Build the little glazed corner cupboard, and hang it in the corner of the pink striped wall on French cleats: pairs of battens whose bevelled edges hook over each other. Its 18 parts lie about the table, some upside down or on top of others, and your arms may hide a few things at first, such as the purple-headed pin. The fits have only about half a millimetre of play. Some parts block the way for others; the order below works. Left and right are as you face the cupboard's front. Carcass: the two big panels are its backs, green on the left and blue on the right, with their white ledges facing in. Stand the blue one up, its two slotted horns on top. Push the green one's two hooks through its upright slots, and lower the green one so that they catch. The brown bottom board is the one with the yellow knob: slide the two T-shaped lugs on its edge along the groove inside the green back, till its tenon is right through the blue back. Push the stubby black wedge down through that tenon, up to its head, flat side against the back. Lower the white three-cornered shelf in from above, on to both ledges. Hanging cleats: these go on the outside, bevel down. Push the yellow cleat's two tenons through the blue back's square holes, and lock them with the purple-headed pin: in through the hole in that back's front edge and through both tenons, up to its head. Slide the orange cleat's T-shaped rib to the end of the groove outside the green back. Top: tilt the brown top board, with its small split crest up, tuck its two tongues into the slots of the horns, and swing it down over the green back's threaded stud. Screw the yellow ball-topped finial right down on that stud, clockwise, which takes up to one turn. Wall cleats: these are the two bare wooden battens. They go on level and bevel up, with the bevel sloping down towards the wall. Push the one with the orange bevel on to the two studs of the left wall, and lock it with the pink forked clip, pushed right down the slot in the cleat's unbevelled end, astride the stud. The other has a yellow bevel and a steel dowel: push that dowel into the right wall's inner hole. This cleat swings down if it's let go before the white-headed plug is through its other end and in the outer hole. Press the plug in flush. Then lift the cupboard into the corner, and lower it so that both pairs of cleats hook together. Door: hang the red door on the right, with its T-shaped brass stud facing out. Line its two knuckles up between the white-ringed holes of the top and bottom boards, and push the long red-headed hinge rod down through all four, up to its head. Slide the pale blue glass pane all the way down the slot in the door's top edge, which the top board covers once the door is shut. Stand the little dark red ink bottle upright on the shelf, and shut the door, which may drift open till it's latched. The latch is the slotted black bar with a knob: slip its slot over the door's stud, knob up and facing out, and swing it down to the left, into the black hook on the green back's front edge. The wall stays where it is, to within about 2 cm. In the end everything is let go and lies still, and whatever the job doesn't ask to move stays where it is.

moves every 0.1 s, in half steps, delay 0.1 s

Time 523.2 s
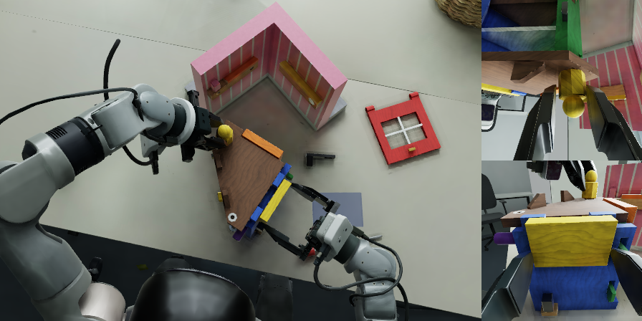C575 R513703286416498555555501584071e549699214 L493693311557582505489502599026e439635277

L503500501503548501490
L503500501503548501490
L502500499503550501490
L503498501503550501490
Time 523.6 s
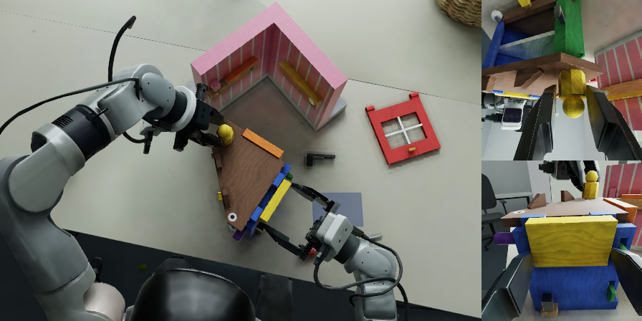C575 R513703286416498555555501584071e549699214 L493693311556582489517501598026e442639280

L504498501503550501490
L504498501503548501490
L504498499502548499490
L502498499502530499490e530514513
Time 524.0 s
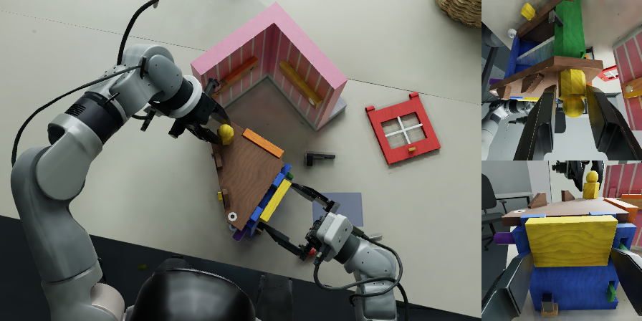C575 R513703286416498555555501584071e549699214 L494693311551582474545500589026e446643284

L502498499502514499490e520502503
hold
hold
hold
